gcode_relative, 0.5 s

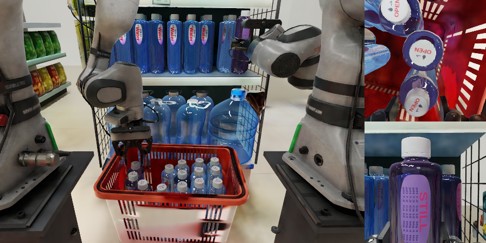R 522 -263 682, 99 8 13, 8 -100 0, 57. L 296 152 271, -1 1 -100, -16 99 1, 53. Camera -424 -1 735, 92 -3 -39, -3 -100 1

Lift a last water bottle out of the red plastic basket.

T1 G91 G1 X40.6 Y-33.7 Z-0.6 A0.1 B0.2 C-10.8 S17.4
T2 G91 G1 X0.2 Y-0.1 Z-4.7 A0.0 B0.0 C0.0 S52.9
